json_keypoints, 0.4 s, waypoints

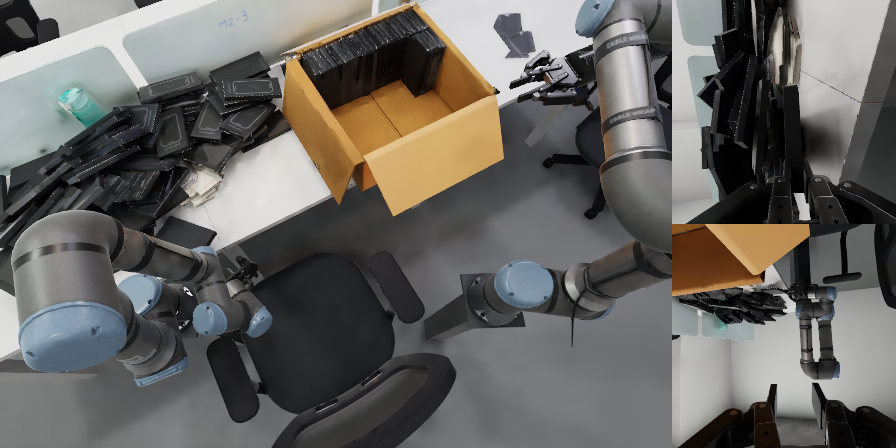R 365 -429 472, -24 95 -20, -97 -24 2, 36. L 152 393 61, 70 67 -24, -17 -17 -97, 13. Camera -199 -22 1109, 38 0 -92, -3 -100 -2
{"right": {"points": [393.6, -542.8, 496.3, 392.3, -422.1, 471.2, 337.8, -435.5, 472.4]}, "left": {"points": [67.7, 312.2, 89.8, 149.0, 389.8, 44.6, 154.8, 395.4, 77.0]}}

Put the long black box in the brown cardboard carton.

{"right": {"points": [393.0, -542.7, 496.4, 391.9, -422.1, 471.2, 337.4, -435.3, 472.7]}, "left": {"points": [42.2, 270.8, 157.1, 151.6, 306.3, 119.5, 157.2, 308.3, 151.3]}}
